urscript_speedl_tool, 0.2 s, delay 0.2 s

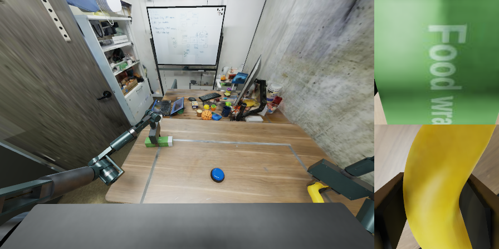R 656 622 155, -11 99 -8, 58 0 -81, 34. L -237 681 501, 0 100 -1, -5 0 100, 80. Base. Camera 721, -1 70 71, 100 1 0

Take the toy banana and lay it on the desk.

speedl(in_tool([0.000, 0.000, 0.000, 0.00, 0.00, 0.00]), a=5) # right
rq_move(255) # right
speedl(in_tool([-0.003, -0.006, -0.203, 0.02, 0.00, 0.01]), a=5) # left
rq_move(0) # left
set_base([0.000, 0.000, 0.00])
